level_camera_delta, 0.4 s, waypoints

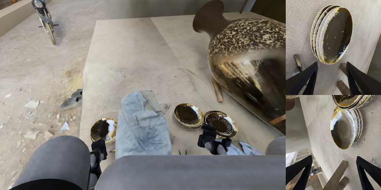R 349 682 367, 14 49 86, -9 87 -48, 78. L -251 767 322, -16 64 75, -14 -77 62, 49. Base. Camera 901, 0 72 69, 100 0 0

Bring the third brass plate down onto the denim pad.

R500500500500500500501 L497514505498499500502 B500500500
